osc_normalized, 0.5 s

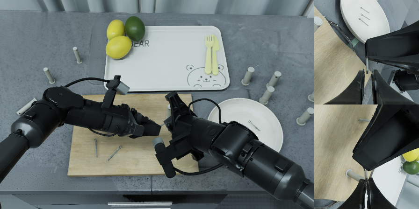R 301 -7 128, 56 43 -71, 56 43 71, 2. L 285 29 124, 4 -87 -50, -57 -43 70, 6. Camera 5 11 705, 51 2 -86, 3 -100 -1

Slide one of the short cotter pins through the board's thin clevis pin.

[0.001, -0.002, 0.004, 0.001, -0.003, -0.001, 0.71, 0.005, 0.003, -0.003, 0.002, -0.003, 0.004, 1.00]
